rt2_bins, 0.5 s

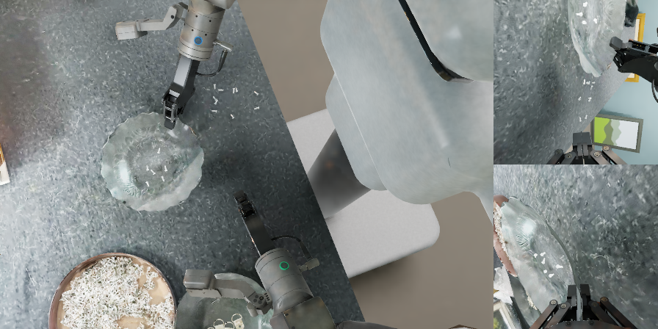R 299 -166 65, 54 53 -65, -46 -46 -76, 4. L 230 6 93, 6 -86 -51, 3 -51 86, 0. Camera 264 132 942, -7 -20 -98, -94 35 0

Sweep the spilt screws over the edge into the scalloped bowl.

0 34 110 128 128 128 128 255 128 128 128 128 128 128 255
